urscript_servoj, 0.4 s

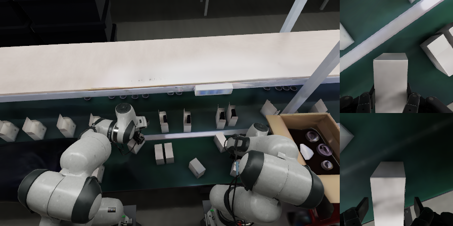R joints -18 -12 -11 -167 -6 144 2, 253 -445 82, -18 7 -98, -43 -90 1, 77. L joints -1 -14 -19 -150 -6 137 19, 401 172 186, 2 0 -100, -57 -82 -1, 48. Camera -136 -19 1272, 55 -2 -83, -6 -100 -2
servoj([-0.3149, -0.2087, -0.1924, -2.9102, -0.1051, 2.5097, 0.0289]) # right
rq_move(35) # right
servoj([-0.0205, -0.2358, -0.3265, -2.6119, -0.0997, 2.3955, 0.3266]) # left
rq_move(117) # left

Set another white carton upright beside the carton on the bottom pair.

servoj([-0.3107, -0.2095, -0.2000, -2.9322, -0.0828, 2.5451, 0.0145]) # right
rq_move(46) # right
servoj([-0.1652, -0.2118, -0.3349, -2.4854, -0.0832, 2.2784, 0.7917]) # left
rq_move(118) # left
